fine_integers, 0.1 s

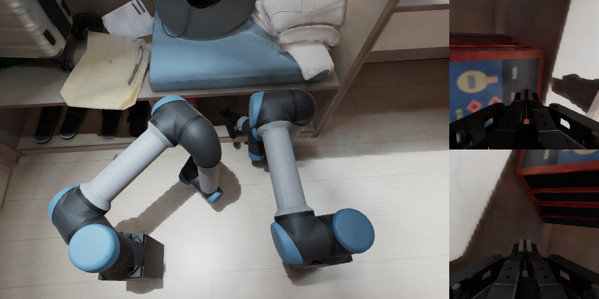R 685 -31 60, 70 57 -43, 33 27 90, 1. L 622 143 58, 87 26 -42, -41 -11 -91, 1. Camera -108 -2 1175, 46 -2 -89, -6 -100 -1
68550,-3051,6024,9967,21007,13345,120,62206,14326,5789,-16785,12646,-7999,115

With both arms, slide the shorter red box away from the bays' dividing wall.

68648,-3034,6162,9975,20978,13342,40,62340,14286,5880,-16774,12642,-8020,2
